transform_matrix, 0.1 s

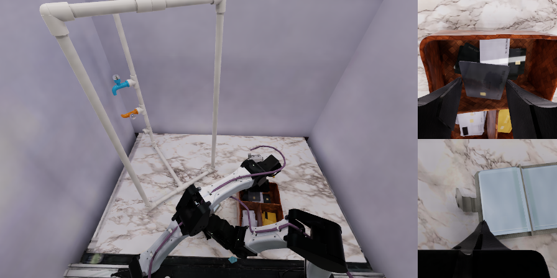R 199 99 33, 61 63 -48, 72 -69 0, 0. L 330 -141 98, 47 -18 -86, -5 -98 17, 53. Camera -85 68 834, 71 0 -71, 2 -100 1
right matrix: 0.335 0.721 0.607 0.199 0.346 -0.693 0.632 0.099 0.877 -0.002 -0.481 0.033; gripper: 0.000
left matrix: 0.879 -0.055 0.474 0.330 0.036 -0.983 -0.180 -0.141 0.476 0.175 -0.862 0.098; gripper: 0.053

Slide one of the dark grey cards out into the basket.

right matrix: 0.364 0.732 0.576 0.192 0.433 -0.680 0.592 0.085 0.825 0.034 -0.564 0.008
left matrix: 0.861 -0.062 0.506 0.338 0.027 -0.986 -0.166 -0.147 0.509 0.157 -0.847 0.078; gripper: 0.048
